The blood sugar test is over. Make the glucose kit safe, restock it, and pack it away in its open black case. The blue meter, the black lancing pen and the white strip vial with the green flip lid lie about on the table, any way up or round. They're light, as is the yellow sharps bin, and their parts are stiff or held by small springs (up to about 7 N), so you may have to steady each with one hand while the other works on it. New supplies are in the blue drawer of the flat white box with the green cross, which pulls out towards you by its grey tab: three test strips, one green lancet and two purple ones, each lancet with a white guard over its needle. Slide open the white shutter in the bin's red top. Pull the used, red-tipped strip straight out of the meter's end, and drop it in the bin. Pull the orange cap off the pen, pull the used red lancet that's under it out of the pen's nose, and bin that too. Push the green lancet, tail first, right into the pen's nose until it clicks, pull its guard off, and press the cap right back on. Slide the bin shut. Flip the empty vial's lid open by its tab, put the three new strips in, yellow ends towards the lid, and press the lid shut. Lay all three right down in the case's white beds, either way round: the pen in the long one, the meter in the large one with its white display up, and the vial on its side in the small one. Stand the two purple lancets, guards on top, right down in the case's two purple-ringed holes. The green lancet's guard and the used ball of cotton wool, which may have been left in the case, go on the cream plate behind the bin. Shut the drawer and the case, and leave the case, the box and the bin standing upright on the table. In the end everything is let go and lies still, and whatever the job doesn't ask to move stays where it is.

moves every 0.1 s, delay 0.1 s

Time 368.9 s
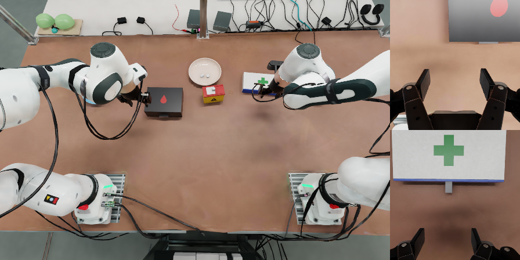C571 R592711363501600509599500488069e639568281 L426690343497600500600503496070e384562253

R498501501 L480480491
R498501501 L492486496
R498501501 L499489499
R498501501 L503492501499500497500
R498501501 L504492502499500497500
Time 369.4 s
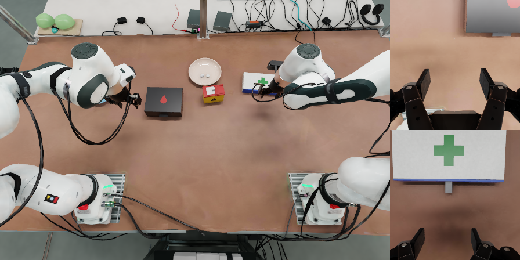C571 R592711363501600509599500488069e639568282 L422688341497600501600503496070e381562245

R498501501 L504492502499500497500
R498501501 L504492503499501497500
R498501501 L503492503
R499501501 L503493503
L503494503
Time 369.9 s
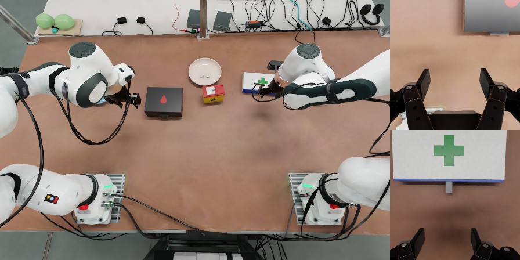C571 R592711363501600508599500488069e639569282 L422687341500600500600500496070e381562245

L502497502
L502499501
hold
hold
L501502500
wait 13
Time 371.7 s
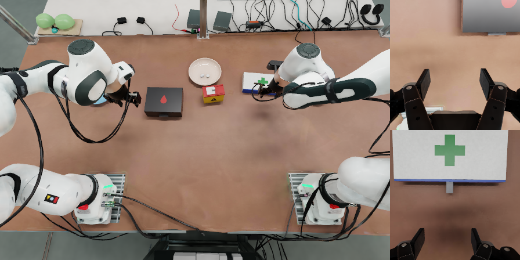C571 R592711363501600508599500488069e639569282 L423686341500600500600500495070e381562245

hold
hold
hold
hold
hold
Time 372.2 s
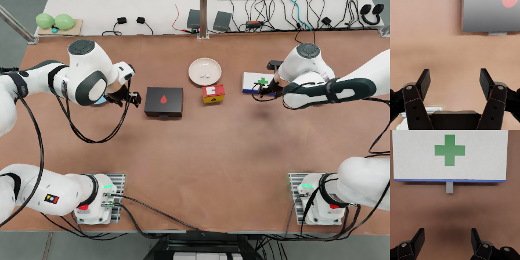C571 R592711363501600508599500488069e639569282 L423686341500600499600500495070e381562245

hold
hold
hold
hold
hold
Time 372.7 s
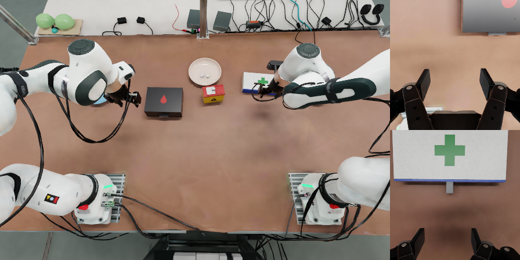C571 R592711363501600508599500488069e639569282 L423686342500600500600500495070e381562245

hold
hold
hold
hold
hold
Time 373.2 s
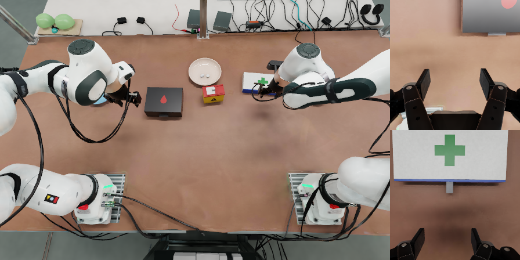C571 R592711363501600508599500488069e639569282 L423686342500600500600500495070e381562245

done
